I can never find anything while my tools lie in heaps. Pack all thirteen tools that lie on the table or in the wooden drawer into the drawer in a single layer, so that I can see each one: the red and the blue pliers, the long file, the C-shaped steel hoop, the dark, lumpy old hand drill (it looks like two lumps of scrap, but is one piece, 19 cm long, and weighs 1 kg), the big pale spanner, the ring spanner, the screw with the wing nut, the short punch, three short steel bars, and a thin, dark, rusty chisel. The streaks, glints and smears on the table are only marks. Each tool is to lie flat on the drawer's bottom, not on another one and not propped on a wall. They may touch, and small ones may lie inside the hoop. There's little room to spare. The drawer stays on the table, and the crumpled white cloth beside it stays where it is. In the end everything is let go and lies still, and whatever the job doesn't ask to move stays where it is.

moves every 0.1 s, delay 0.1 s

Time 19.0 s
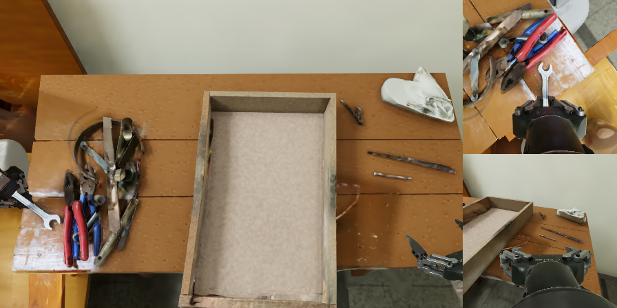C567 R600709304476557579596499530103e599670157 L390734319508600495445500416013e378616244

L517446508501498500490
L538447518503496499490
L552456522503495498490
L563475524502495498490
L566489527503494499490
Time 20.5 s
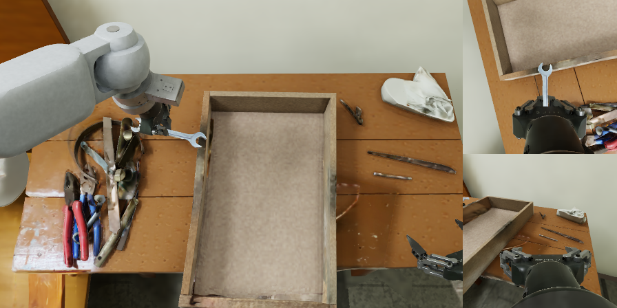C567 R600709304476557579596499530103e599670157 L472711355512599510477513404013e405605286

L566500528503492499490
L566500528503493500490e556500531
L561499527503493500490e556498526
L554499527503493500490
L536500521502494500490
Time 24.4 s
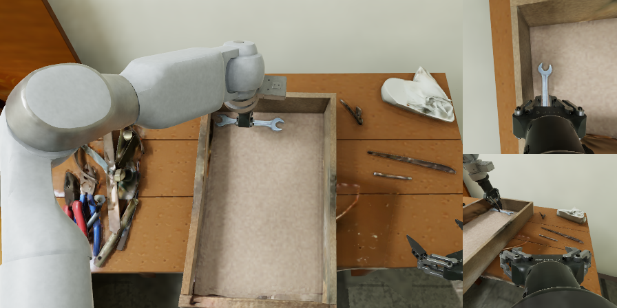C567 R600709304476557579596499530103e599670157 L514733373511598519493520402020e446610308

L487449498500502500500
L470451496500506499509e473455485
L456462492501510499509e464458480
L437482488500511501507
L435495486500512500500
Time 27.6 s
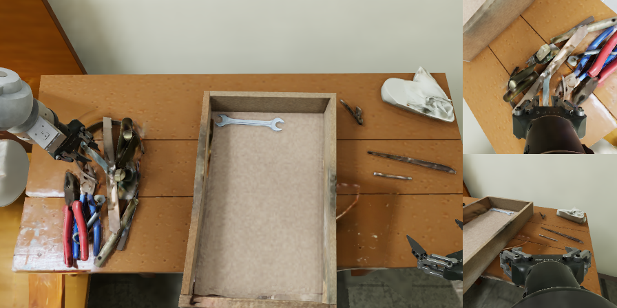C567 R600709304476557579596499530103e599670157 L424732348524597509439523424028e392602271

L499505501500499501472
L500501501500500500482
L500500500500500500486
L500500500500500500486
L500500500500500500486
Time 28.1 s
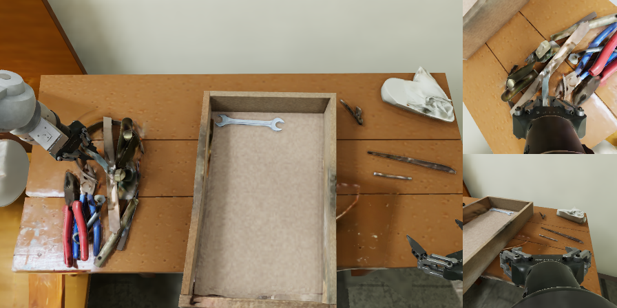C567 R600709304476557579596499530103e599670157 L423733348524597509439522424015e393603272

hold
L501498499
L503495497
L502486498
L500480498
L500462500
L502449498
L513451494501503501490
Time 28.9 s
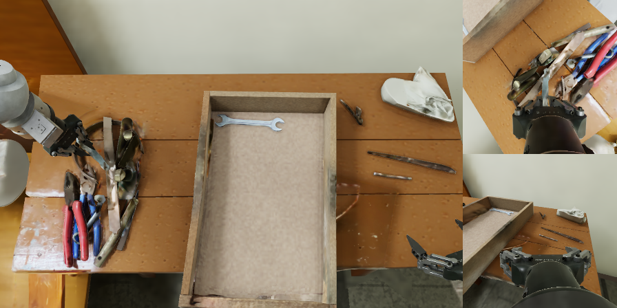C567 R600709304476557579596499530103e599670157 L424722348523597509439522424015e391598268

L524462485500507502490
L540481471499511503490
L551493466500514504490e500494497
L560500458500517505490e504494504
L562499458501517505490
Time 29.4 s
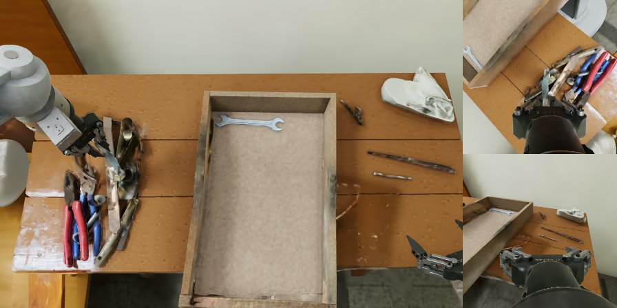C567 R600709304476557579596499530103e599670157 L440709338518598507427518434015e391591263

L561499457501518505490
L561499458501518505490
L560500458501517505490
L560501457502517505490
L559501458502517504490
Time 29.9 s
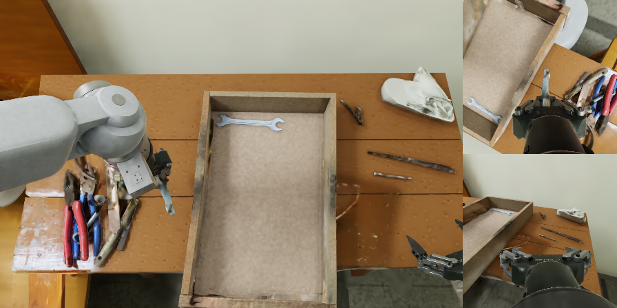C567 R600709304476557579596499530103e599670157 L468709322511599505411512456015e399585272

L559500457502518504490e543492533
L558500458502517505490
L558500457503517505490
L556500460503517504490
L555500460503517504490
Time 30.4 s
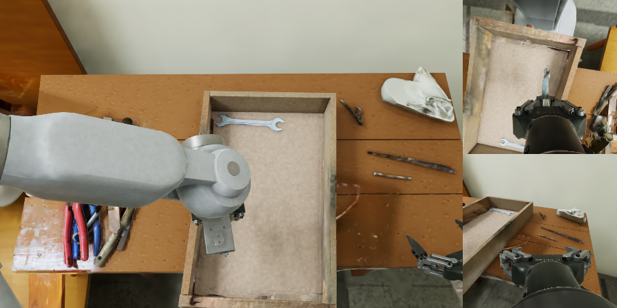C567 R600709304476557579596499530103e599670157 L502709301504600508401505487015e426580291

L546502468503513503490
L536503474502511502490e543514517
L519507486501506501490e520520513
L511509494
L502506499
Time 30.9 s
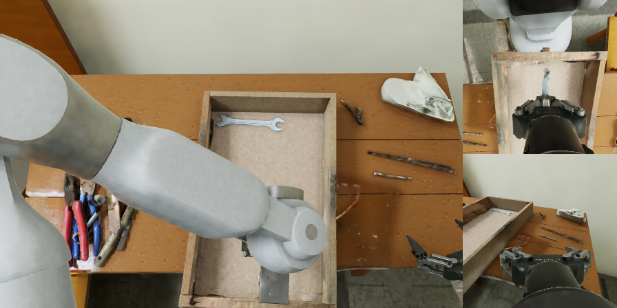C567 R600709304476557579596499530103e599670157 L520711289502599511400501505015e448583301

L501502501
hold
hold
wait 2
L499501500500501501490
hold
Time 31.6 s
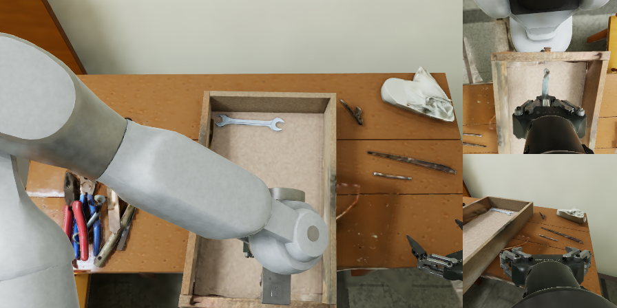C567 R600709304476557579596499530103e599670157 L520712289502599511400501505015e449585302

L499509500500502500490
L499518500e498525510
L499532498e502538514
L500541498
L499541499
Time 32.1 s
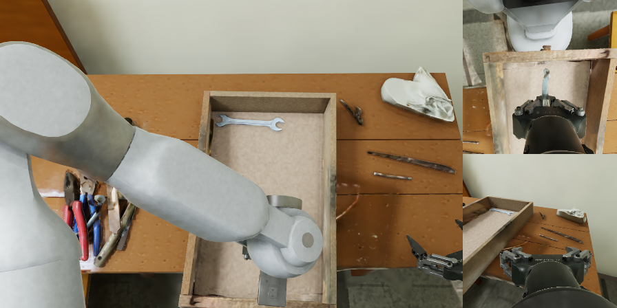C567 R600709304476557579596499530103e599670157 L520721289502599512400501508015e449594305

L499538500e505539509
L499527500e498536507
L499518499
L500507501500500500514
L500502501501500500507
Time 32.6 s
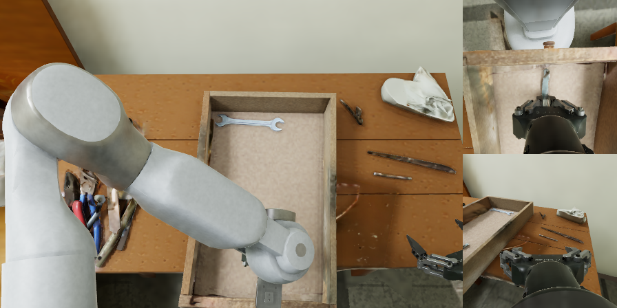C567 R600709304476557579596499530103e599670157 L520735288502599511400501508015e451607308

L501500500501501500505e495510501
Le494510501
L500500498
hold
hold
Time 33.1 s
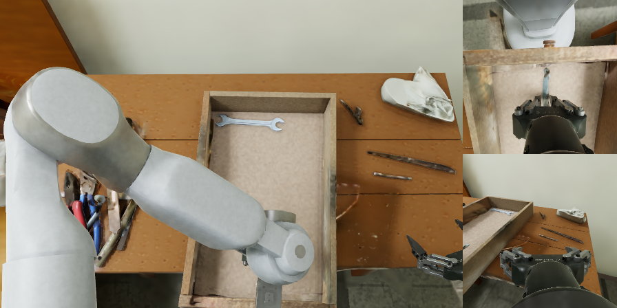C567 R600709304476557579596499530103e599670157 L520736289502599512400501508022e450610309

hold
hold
hold
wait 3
L499490500
L500481500
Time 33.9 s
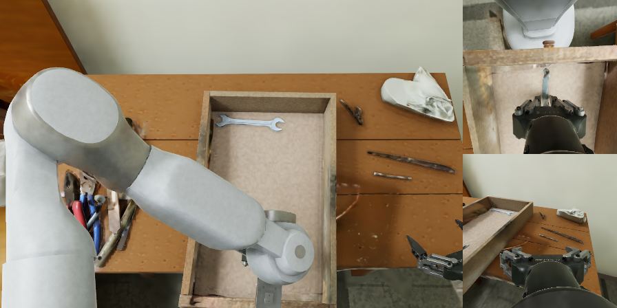C567 R600709304476557579596499530103e599670157 L520735289502599512400501508022e449609308

L496462506
L490449510e466473489
L477451524502501499507e449472482
L467461532502502498507
L456478542502502498506
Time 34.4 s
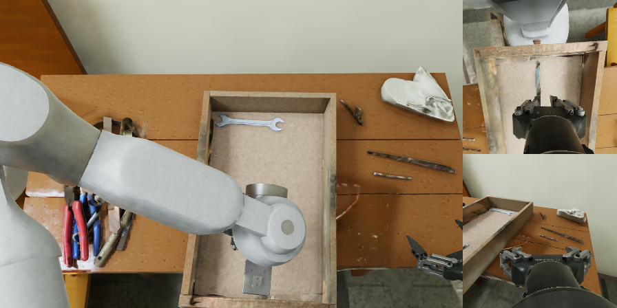C567 R600709304476557579596499530103e599670157 L515718293502599512400501510023e437600304

L451492545502502498500
L447500546502501499500
L449500547502501499500
L449500547502501499500
L448500549503501498500
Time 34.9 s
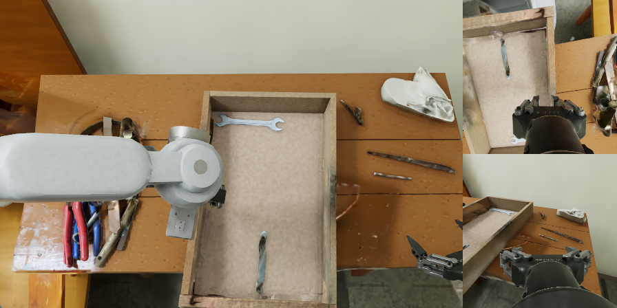C567 R600709304476557579596499530103e599670157 L488712316506599516401503516029e407596285

L448500549503501498500
L447500549502500498500
L447499550502500498500
L446499550502500499500
L450499546502501499500e494497491
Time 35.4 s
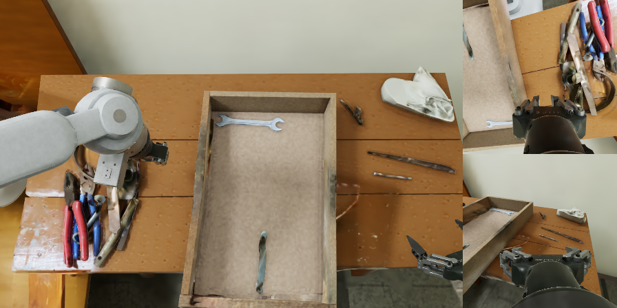C567 R600709304476557579596499530103e599670157 L464712336510598519402506520029e393600271

L454500543502501498500e499493496
L465499532
L476499521
L490499509
L496500504e504492502
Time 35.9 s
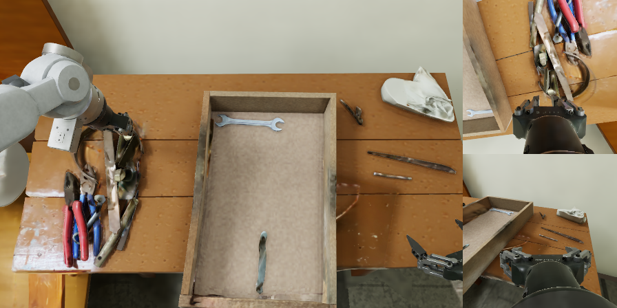C567 R600709304476557579596499530103e599670157 L445712352512597521403507523029e391599268

Le504492502
L500499502
hold
hold
hold
hold
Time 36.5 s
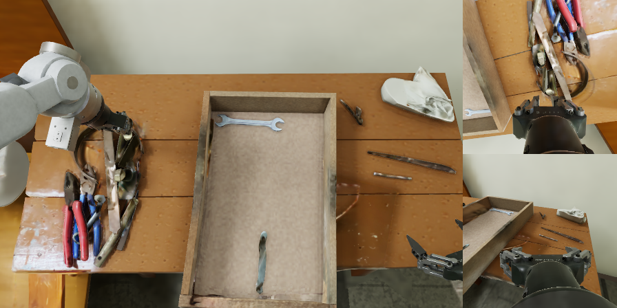C567 R600709304476557579596499530103e599670157 L444712353512597521403507522029e392598269

hold
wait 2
L499500496
L498500492
L494502483
L492505477e495487486
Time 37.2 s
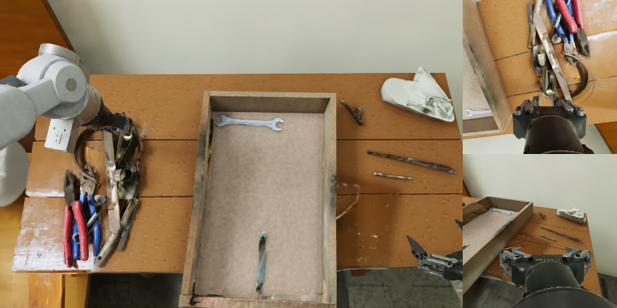C567 R600709304476557579596499530103e599670157 L443712351512597521403507522029e391597268

L494516479e502485495
L497524485
L498530491
L500530495
L499523498e513494515
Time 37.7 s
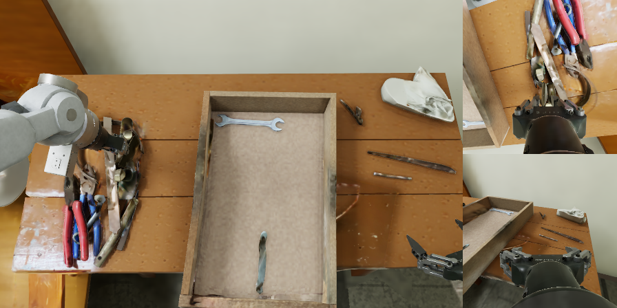C567 R600709304476557579596499530103e599670157 L442720345512597522403507522029e391595266

L499515499e514489514
L497507500500501501472
L498504500500501500472
L499502500500500500482
L499502500500500500491e504496503
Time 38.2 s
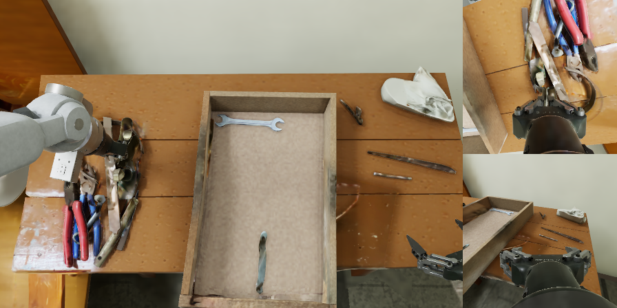C567 R600709304476557579596499530103e599670157 L442727345513597521403508523010e395594271

L499502500500500501491e504496503
L498502500500500501491
L498502499
L498502499
L498502499
L498502499
L498502499
L498502499
L498502499
L498502499
L498502499
L500500499
L501498499
L501494499
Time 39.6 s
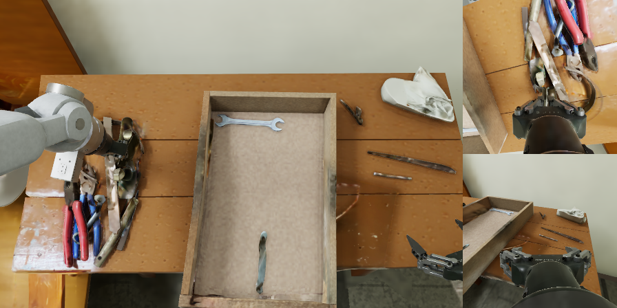C567 R600709304476557579596499530103e599670157 L442727345512597521403507523010e396592272

L501491499e507487501
L502481502e507480498
L504472506
L516461507
L527457504
